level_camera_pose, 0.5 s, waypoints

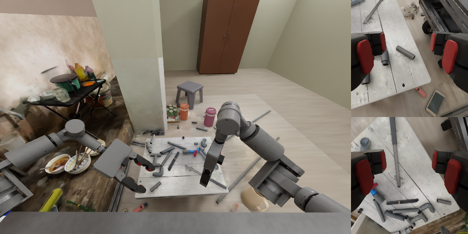R 185 694 331, -1 100 -3, -54 -3 -84, 106. L -169 719 313, 71 67 -20, -30 4 -95, 106. Base. Camera 847, 0 63 78, 100 1 0
R546673333499600497446497416106 L458680328571567480470504405106 B500500500

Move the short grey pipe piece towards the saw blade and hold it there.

R559690329498600497446497416106 L461690328572567520524503403106
